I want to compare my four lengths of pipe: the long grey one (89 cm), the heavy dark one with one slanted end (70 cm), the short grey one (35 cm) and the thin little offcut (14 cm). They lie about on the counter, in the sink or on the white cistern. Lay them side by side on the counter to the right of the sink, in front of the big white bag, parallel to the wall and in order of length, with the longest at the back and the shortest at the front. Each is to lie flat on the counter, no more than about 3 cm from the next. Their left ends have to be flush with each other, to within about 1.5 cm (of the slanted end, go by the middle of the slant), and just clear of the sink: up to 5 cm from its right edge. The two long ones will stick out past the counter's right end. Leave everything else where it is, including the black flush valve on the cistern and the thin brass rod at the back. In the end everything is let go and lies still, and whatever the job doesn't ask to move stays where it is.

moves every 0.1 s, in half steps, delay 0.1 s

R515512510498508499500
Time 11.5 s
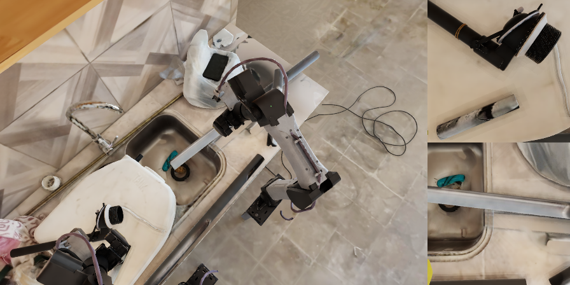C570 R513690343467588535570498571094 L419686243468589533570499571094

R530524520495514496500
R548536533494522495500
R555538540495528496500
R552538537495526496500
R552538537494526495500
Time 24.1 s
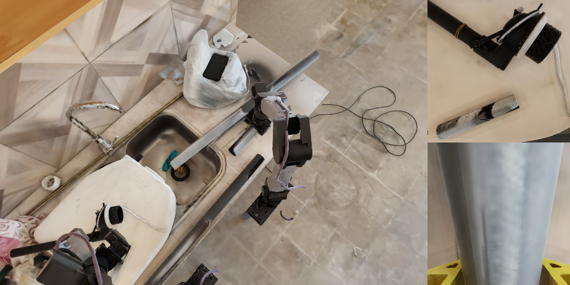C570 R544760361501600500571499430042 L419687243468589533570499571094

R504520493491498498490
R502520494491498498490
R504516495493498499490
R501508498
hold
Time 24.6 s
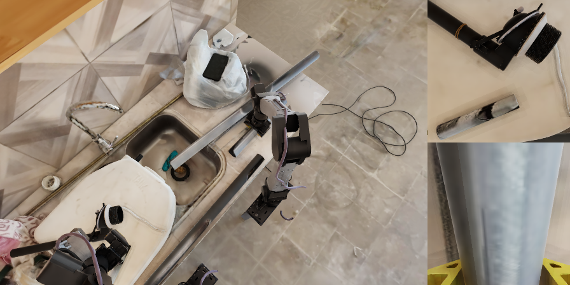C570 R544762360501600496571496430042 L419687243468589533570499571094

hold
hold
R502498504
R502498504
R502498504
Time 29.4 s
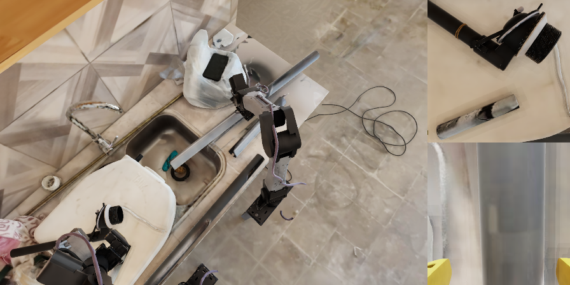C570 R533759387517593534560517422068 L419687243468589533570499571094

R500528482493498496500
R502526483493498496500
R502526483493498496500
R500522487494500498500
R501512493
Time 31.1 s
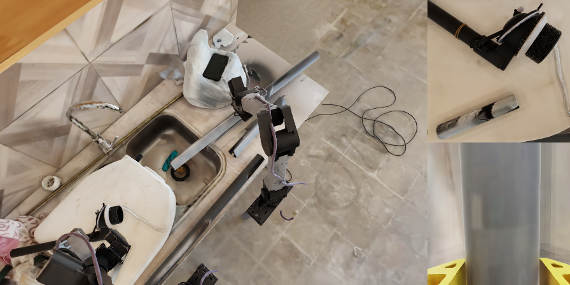C570 R533762385518593531561514422043 L419687243468589533570499571094

R517462499
R536432504
R549402513
R558392542512498508490
R562390569521496513490
R558394579522490511490
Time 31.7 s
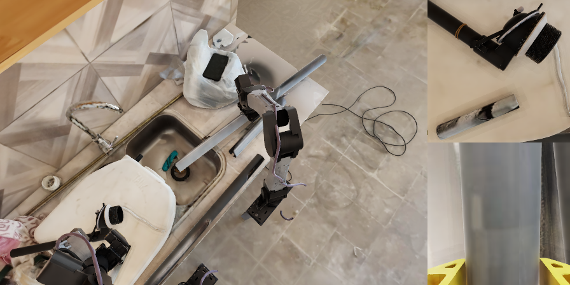C570 R541758381520595522560505420043 L419687243468589533570499571094

R557408581519486508490
R558422586519484508490
R558438589516484509490
R555460589510484506490
R548472591509484505490
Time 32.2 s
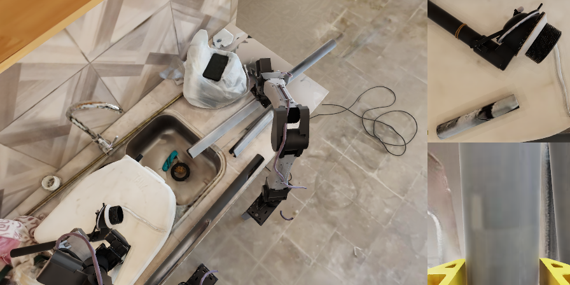C570 R553749394514595527562513422043 L419687243468589533570499571094

R541470593511484502490
R534466598514484499490
R532466604515486497490
R530468603515488495490
R524466573514492496490
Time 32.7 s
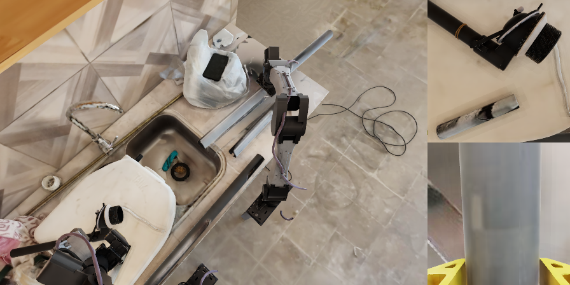C570 R559753410512596527567513426043 L419687243468589533570499571094

R523464562514492496490
R522460561514494496490
R524460568515496495490
R524462561515496495490
R525462551514496496490
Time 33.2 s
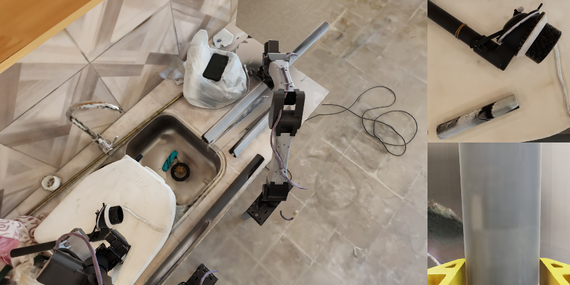C570 R560756419512595528569512429043 L419687243468589533570499571094

R524458542512498495490
R524456539512498495490
R526456541515498495490
R526460541515498495490
R524460539515498495490
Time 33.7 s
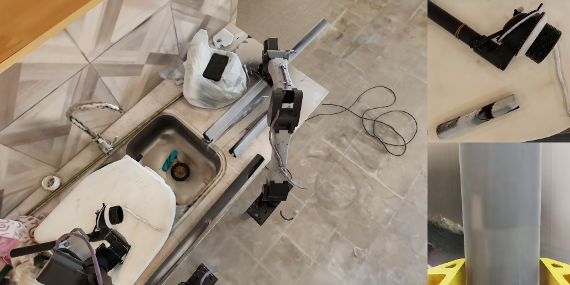C570 R560757423512595528570512430043 L419687243468589533570499571094

R526460538514500496490
R525456532514500496490
R525452529514500496490
R523450525514500496490
R523450525514500496490
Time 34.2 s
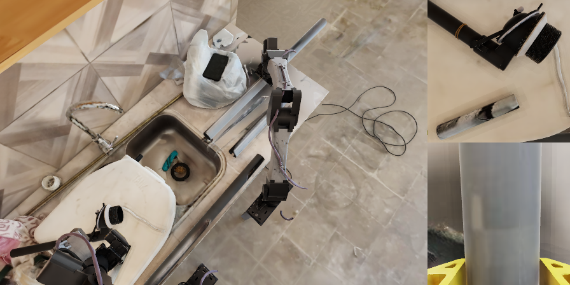C570 R561759425513595529571512430043 L419687243468589533570499571094

R524452524512500495490
R524452524512500495490
R521458521511500496490
R514472512507500498490
R506484505
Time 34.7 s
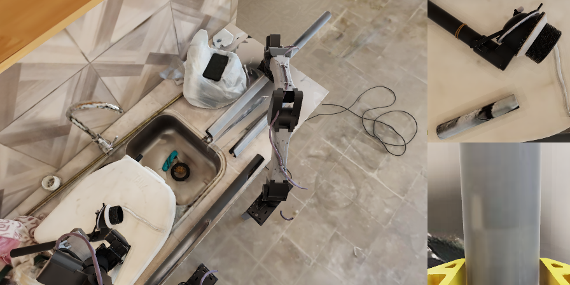C570 R563754428514593533571514430043 L419687243468589533570499571094

R499490502
R496492502
R496492502
R496494502
R496494502
R496494502
R496494502
R496494502
R497496500
R497496500
R497496500
R497496500
R497496500
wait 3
R502512504
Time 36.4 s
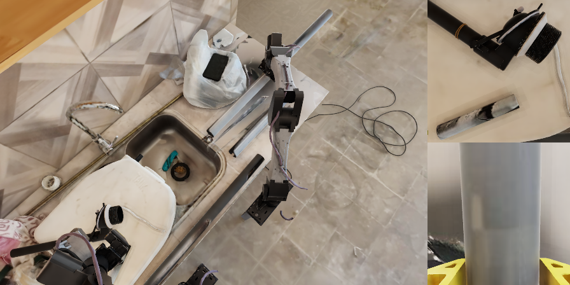C570 R564753428514593533571514431043 L419687243468589533570499571094

R503524508
R503528508499500502490
R503538505
R503546503
R504554501
R504562498492500501490
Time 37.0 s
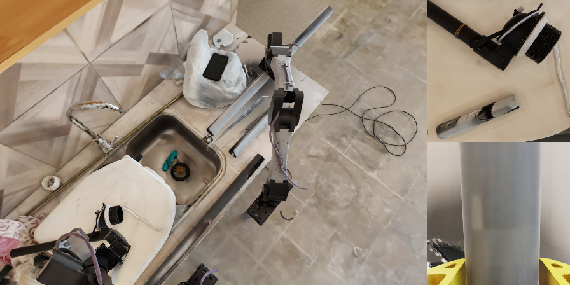C570 R564752430514592536571517432043 L419687243468589533570499571094

R504566493489500501490
R505572491489500501490
R504570493492500501490
R505568491490500499490
R506568481487500500490
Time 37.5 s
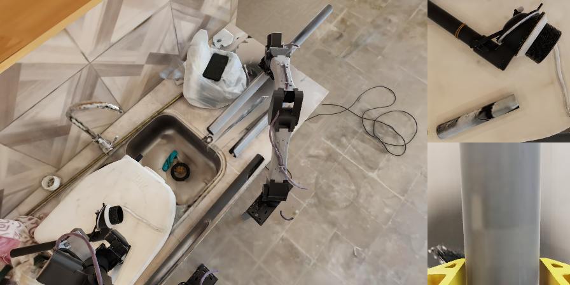C570 R564754432513591539571519432043 L419687243468589533570499571094

R505568478484500500490
R505566478484500500490
R506562481486500501490
R506562481486500501490
R506562481487500500490
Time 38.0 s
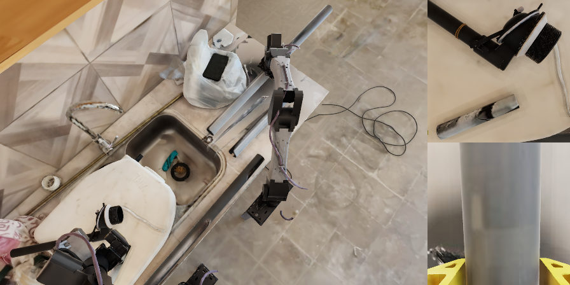C570 R564755432513591539571518432043 L419687243468589533570499571094

R506558481487500500490
R505542485490500499490
R504516495
R504502498
R504502498
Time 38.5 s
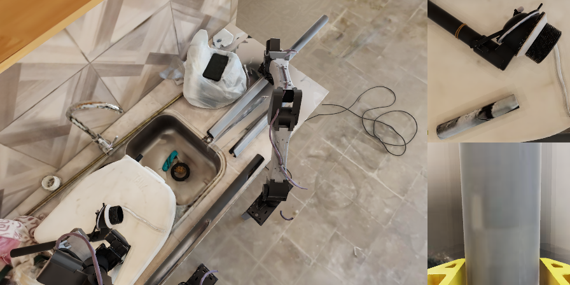C570 R564762430512593533571515431043 L419687243468589533570499571094

R504500498
R504496498
R504496498500500497514
R503496500500500497509
R504496498500500497507
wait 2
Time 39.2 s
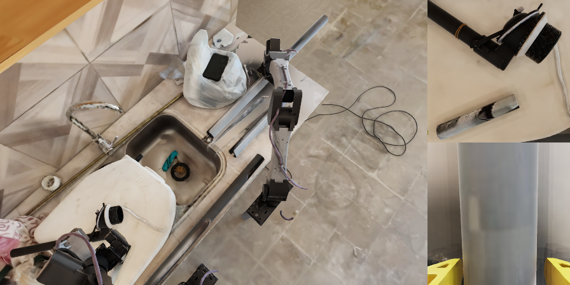C570 R564762430513593533571514431052 L419687243468589533570499571094

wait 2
R501486498
R503474497
R504450495500500500513
R507422498503500500513
R497404482504500501513
R486396464506500502507
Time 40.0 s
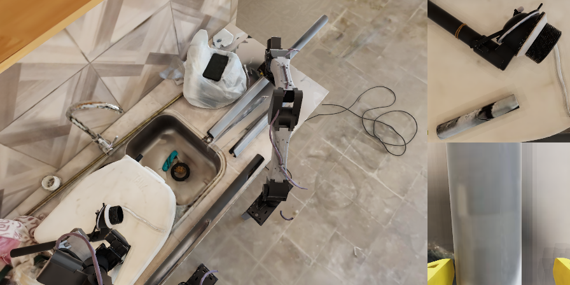C570 R565759426514595528571511431066 L419687243468589533570499571094

R476408439503498503506
R470430424502498504500
R468454417498498506500
R471474441498498506500
R467480443498498506500
